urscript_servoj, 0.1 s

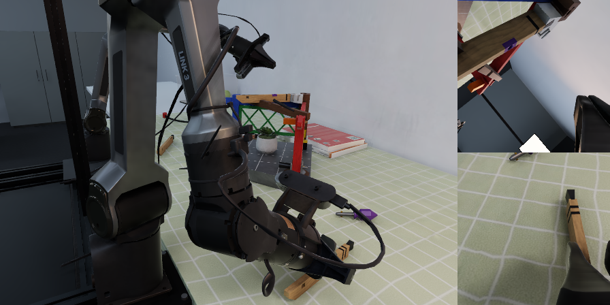R joints -66 100 -18 -90 -57 15, 244 -406 45, 79 19 -58, 23 -97 0, 22. L joints -6 109 -97 -72 59 -49, 470 77 277, 41 -84 -37, 74 7 67, 0. Camera -46 -676 337, 42 84 -34, 89 -45 0
servoj([-1.1581, 1.7488, -0.3220, -1.5739, -1.0002, 0.2681]) # right
rq_move(198) # right
servoj([-0.1072, 1.9102, -1.6961, -1.2521, 1.0247, -0.8565]) # left
rq_move(255) # left

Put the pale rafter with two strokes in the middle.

servoj([-1.1200, 1.7782, -0.3266, -1.5230, -0.9974, 0.2422]) # right
rq_move(196) # right
servoj([-0.1058, 1.9049, -1.6940, -1.2483, 1.0153, -0.8574]) # left
